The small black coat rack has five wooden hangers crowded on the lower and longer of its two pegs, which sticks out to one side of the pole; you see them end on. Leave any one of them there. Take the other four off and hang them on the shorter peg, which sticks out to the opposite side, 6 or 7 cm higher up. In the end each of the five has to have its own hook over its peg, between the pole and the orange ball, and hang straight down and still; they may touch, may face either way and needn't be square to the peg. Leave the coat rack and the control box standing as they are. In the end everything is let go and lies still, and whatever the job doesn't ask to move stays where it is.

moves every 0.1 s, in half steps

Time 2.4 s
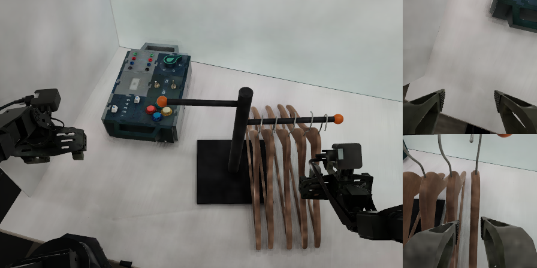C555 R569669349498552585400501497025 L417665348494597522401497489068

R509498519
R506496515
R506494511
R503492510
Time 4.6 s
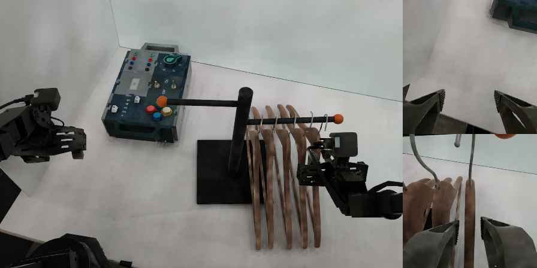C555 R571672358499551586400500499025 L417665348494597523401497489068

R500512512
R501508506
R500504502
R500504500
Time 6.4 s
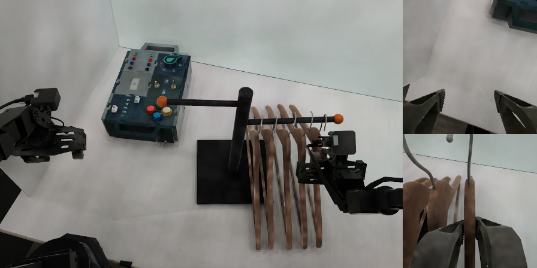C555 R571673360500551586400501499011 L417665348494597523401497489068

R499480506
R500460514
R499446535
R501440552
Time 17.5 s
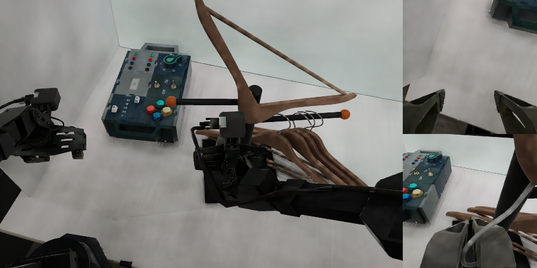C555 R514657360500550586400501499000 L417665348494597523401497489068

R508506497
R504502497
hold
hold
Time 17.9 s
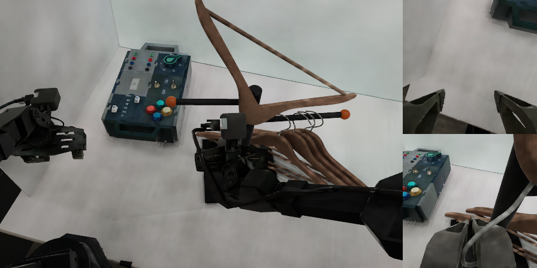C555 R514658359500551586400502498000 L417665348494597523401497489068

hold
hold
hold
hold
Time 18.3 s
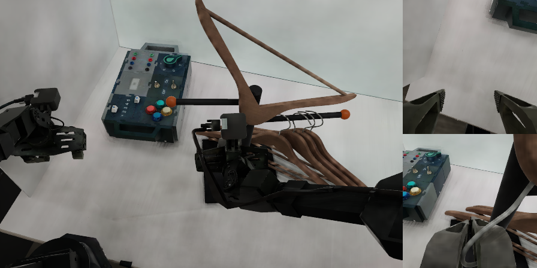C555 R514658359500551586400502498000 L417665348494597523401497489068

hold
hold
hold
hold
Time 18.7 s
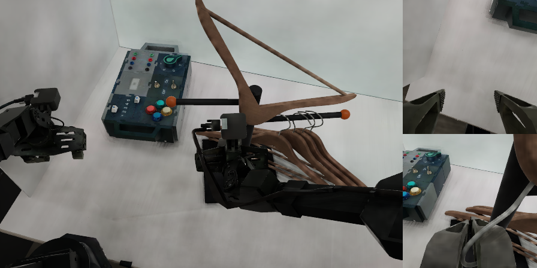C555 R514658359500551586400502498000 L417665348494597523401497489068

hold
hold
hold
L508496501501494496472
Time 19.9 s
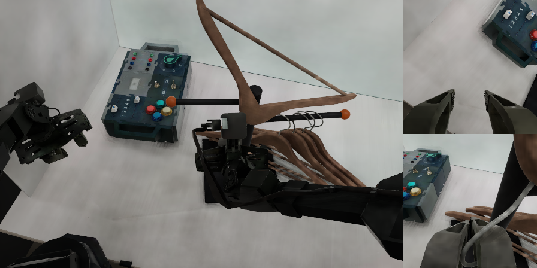C555 R514658359500550586400502498000 L426657349505595532413520454041

L542462510508468473500
L542462510506468471500
L542462508506470471500
L544460508504470469500
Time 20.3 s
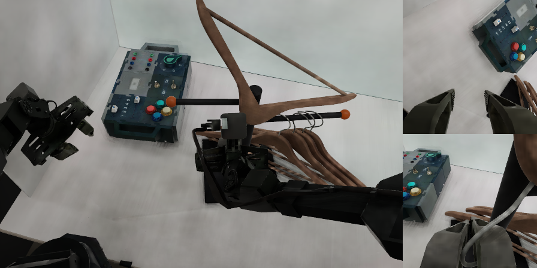C555 R514658359500550586400502498000 L433650350515591538433538436041

L544460508504470469500
L544460508502472467500
L546460508500474468500
L546460508497474466500
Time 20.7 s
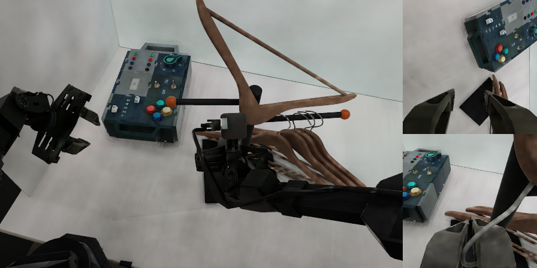C555 R514658359500550586400502498000 L440643352525587542457549425041

L546458508497474466500
L547458508495476466500
L547456508495476464500
L549456507493478465500
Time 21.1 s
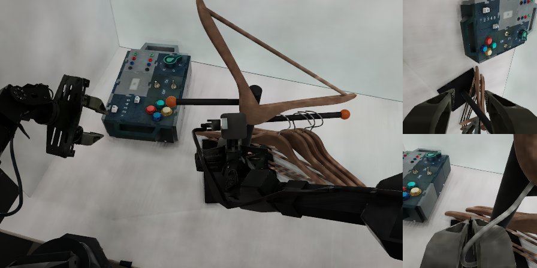C555 R514658359500550586400502499000 L448636353535582545482553417041

L549454507493478465500
L551454507491480463500
L551454507489482463500
L553454507485482462500
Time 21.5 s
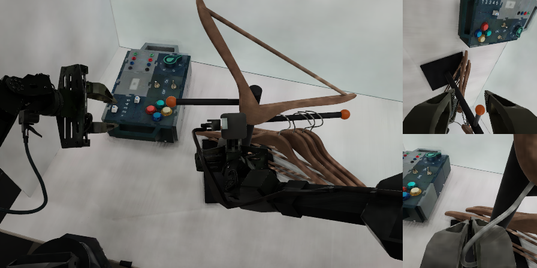C555 R514658359500550586400502499000 L455629354546576546507549413041

L556452508485484462500
L556452508483486462500
L557452506481486462500
L559450506479488463500
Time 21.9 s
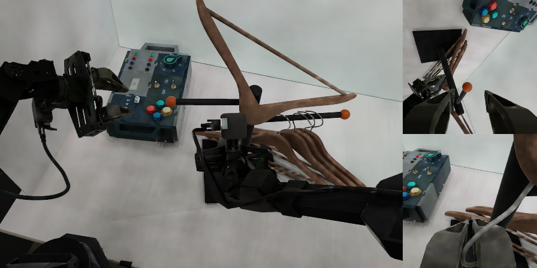C555 R514658359500550586400502499000 L464620355557569544528534410041

L561448506477490463500
L564446507477492463500
L566442507475494463500
L570440506473496463500
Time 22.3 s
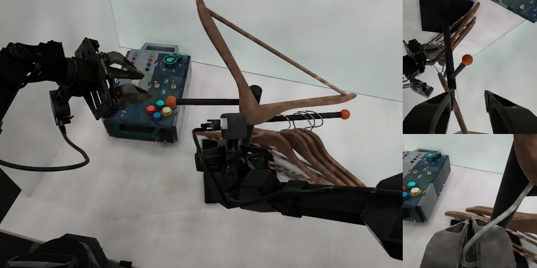C555 R514658359500550586400502498000 L474611357569561539540513409041

L572438506473498463500
L576438506471502464500
L579440505469504466500
L581452505465506468500
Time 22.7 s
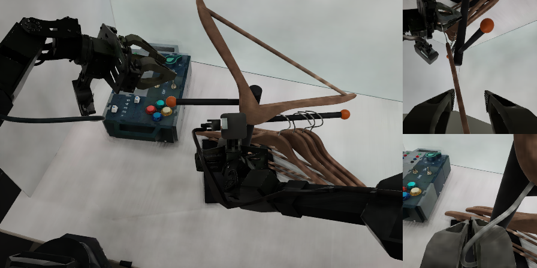C555 R514658359500551586400502498000 L486601359580552530542487410041

L583464503464508473500
L581486503465508479500
L577500503468508484500
L577512505481506491500
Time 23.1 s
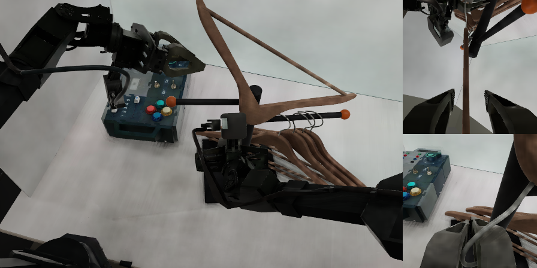C555 R514658359500551586400502498000 L499601361586548517537465414041

L574518506491504493500
L557512502
L546508500
L540506500
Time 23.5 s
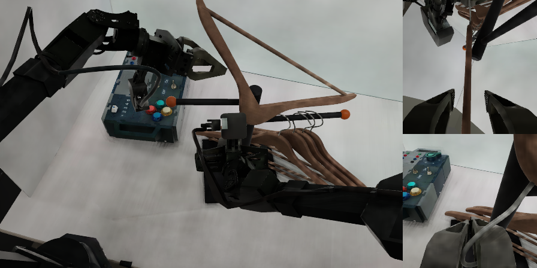C555 R514658359500551586400502498000 L508605362587547515536462414041

L536506501
L530500496
L524498497
L522498497
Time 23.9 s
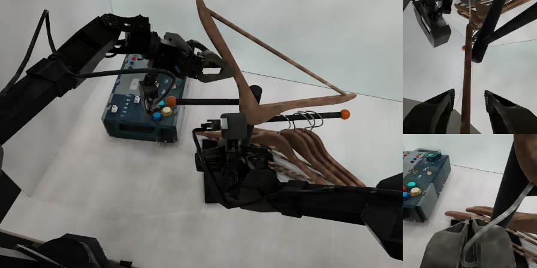C555 R514658359500551586400502498000 L511607363587547515536462415041

L524498497
L523496495
L522494495
L520494495
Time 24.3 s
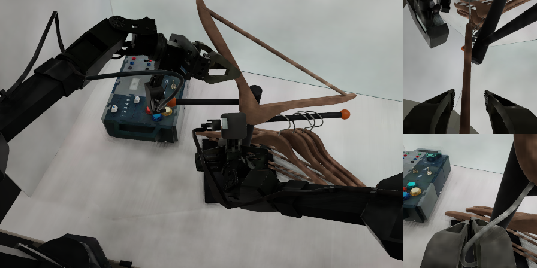C555 R514658359500551586400502498000 L514608363587548515536462415041

L517494494
L517494494
L513492494
L511490492
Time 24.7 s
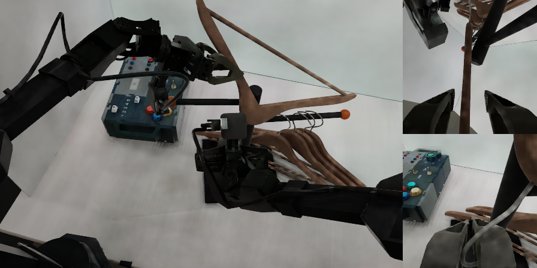C555 R514658359500551586400502498000 L515609364587548515536462415041

L509490493
L509488493
L509488493
L507490493
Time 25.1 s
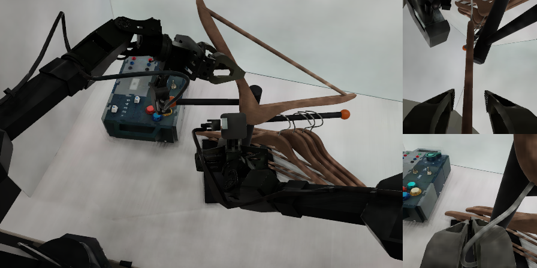C555 R514658359500551586400502498000 L516608363587547515535462415041

L503494495
L502496498
L502496498
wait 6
L500500500502500500460
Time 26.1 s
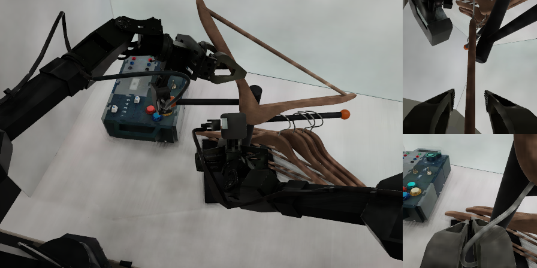C555 R514658359500551586400502498000 L516608363587546515535462414041

L500500500500500500460
L500502498500500500474
L500500498500500500489
L500502498500500500489
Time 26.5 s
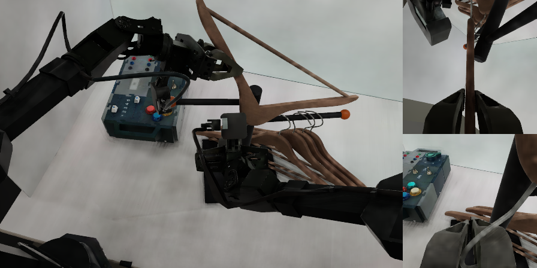C555 R514658359500551586400502499000 L516607363587546515535463414012

L500500498498500500489
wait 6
R492502501500502500540
R484500500500500500540
R476502499498500500540
R469506498498498500538
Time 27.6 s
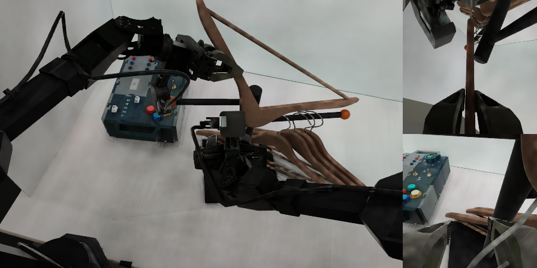C555 R513657360501550586400501500050 L516607363587547514535461415012

R473508498500498498525
R475508497500498498511
R473508496
R475510493
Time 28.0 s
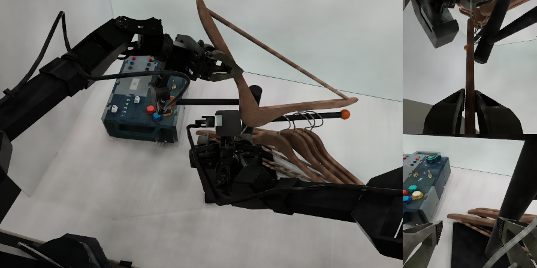C555 R512657361502550586400501501067 L516608363587547514535462414012

R469508492
R464508491
R464506491
R469506492
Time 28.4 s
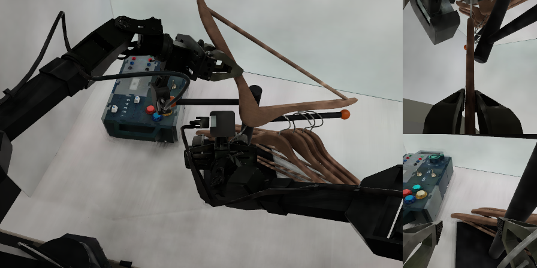C555 R509657360501550586400501501068 L516607363587547515535462414012

R479506495
R481506495
R483506494
R485506494
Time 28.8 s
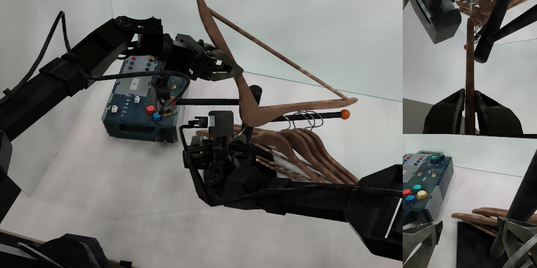C555 R508657360501550586400501501068 L516607363587547515535462414012

R483506494
R489506495
R496504499
R498504498
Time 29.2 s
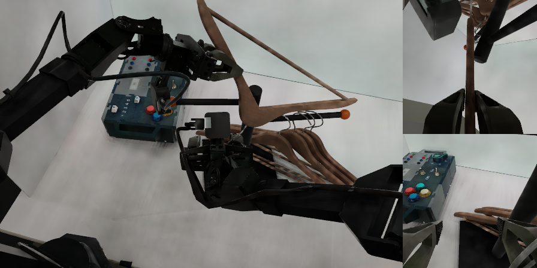C555 R507657360500550586400502499068 L516608363587547515535462414012

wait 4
R512502500
R524502501
R538502501
R551498503
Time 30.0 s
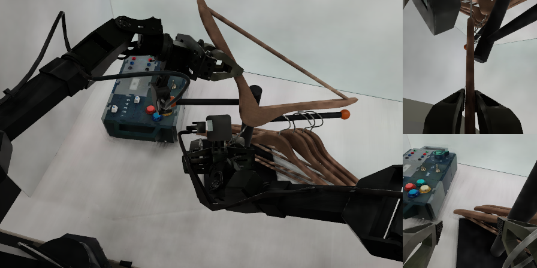C555 R508659359499551586400503497068 L516607363587546515535462414012

R552490497
R550488485
R535482459
R524478440
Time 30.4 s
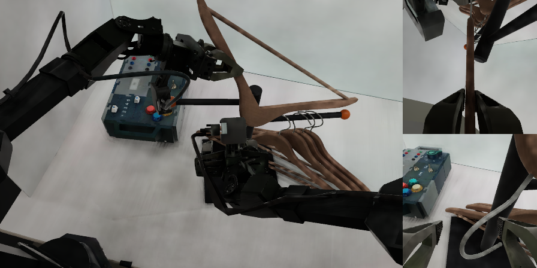C555 R514657355500551586400503498068 L516607363587546515535462414012

R514476425 L499484496
R509476420 L499466490
R519498437 L498448488
R530520451 L498440486
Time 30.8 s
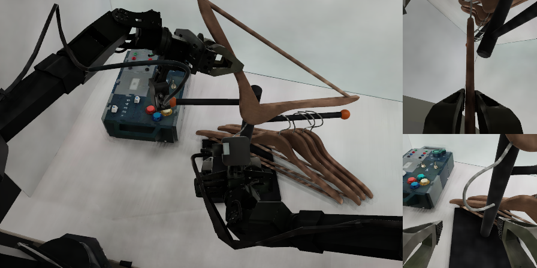C555 R514654344499550586400502497068 L516604362587547515535461415012

R538546485502502500500 L498436484
R538558511 L498436484
R538570527501498496500 L498436486
R545574534 L498438486
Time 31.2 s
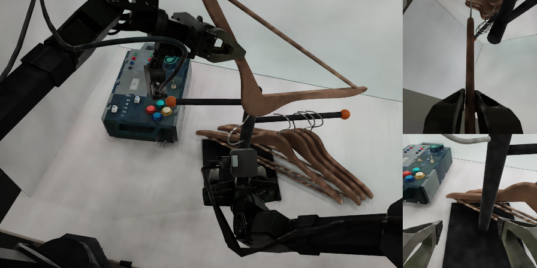C555 R518664344497549587400500496068 L516593359587547514535461415012

R545574534501500496500 L498438486
R545574534 L498438484
R543572536 L498438486
R542570541501500496500 L498438484
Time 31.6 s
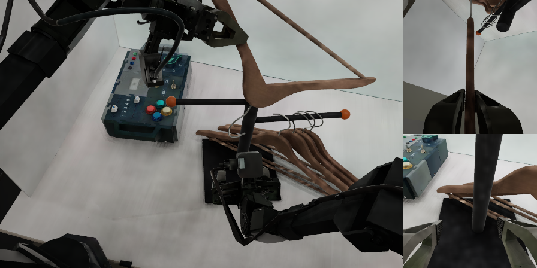C555 R523676350496548587400501495068 L515583357587547514535461415012

R537564547 L499458490
R530556552 L499476494
R522534539 L500490498
R517524538 L500494500
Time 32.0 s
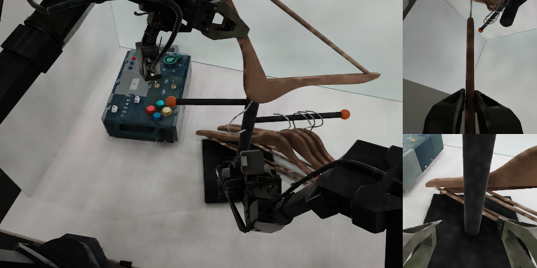C555 R525685357495548587400502493068 L515580356587547514535461415012

R515520538 L500494500
R516518540 L500492500
R518512528 L500496500
R515510522
